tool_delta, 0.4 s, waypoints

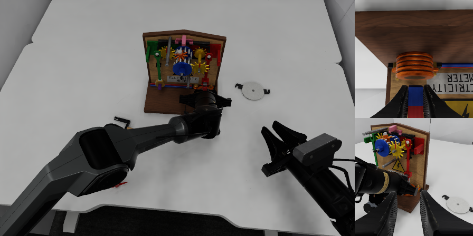R 203 482 249, -43 17 89, 90 0 44, 22. L 82 635 456, 6 60 80, -100 -1 8, 14. Camera 702, 0 87 50, 100 0 0

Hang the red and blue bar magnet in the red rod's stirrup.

R500500500500500500501 L500501503501501499486
